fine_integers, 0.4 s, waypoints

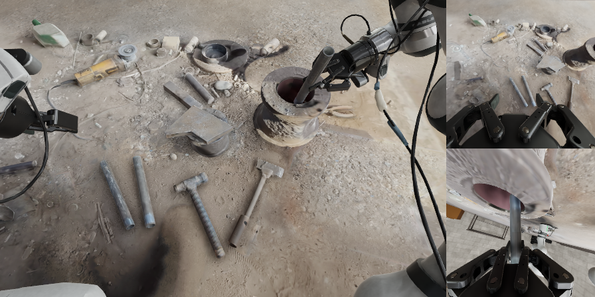R 605 -221 308, -35 87 -35, -84 -45 -31, 28. L 346 365 408, 49 -1 -87, 2 -100 2, 89. Camera -16 -3 845, 59 3 -81, 3 -100 -2
60521,-22118,30753,-18905,8666,10475,2813,34595,36517,40818,30286,346,7903,8856

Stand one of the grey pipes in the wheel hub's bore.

61835,-22115,27195,-18988,8636,10476,24,34595,36517,40818,30287,346,7903,8855
